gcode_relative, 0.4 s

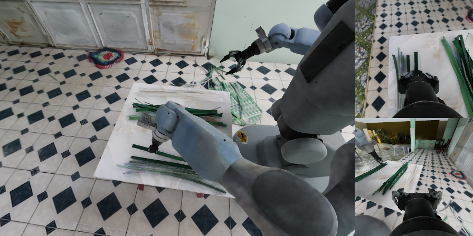R 302 -335 142, 79 21 -57, 27 -96 1, 103. L 605 141 32, 33 -4 -94, -13 -99 0, 15. Camera 448 457 722, 7 -59 -80, -99 -13 0

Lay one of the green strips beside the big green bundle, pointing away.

T2 G91 G1 X0.9 Y0.2 Z8.3 A0.1 B-0.2 C-0.1 S0.0
